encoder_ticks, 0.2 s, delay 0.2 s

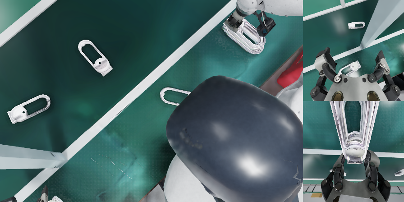R joints 21 -14 -51 -85 -172 -2 -50, 329 -504 89, 0 1 -100, -8 100 1, 62. L joints 102 -69 -137 -113 33 -48 -66, 355 452 260, 76 -30 -57, -35 -94 2, 121. Camera 153 111 1370, 13 -13 -98, -68 -73 0
2285,1889,1469,1080,87,2020,1476,62,3206,1260,491,767,2421,1507,1293,121

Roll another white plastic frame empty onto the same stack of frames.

2309,1881,1440,1080,93,2021,1481,44,3206,1260,491,767,2421,1507,1293,121
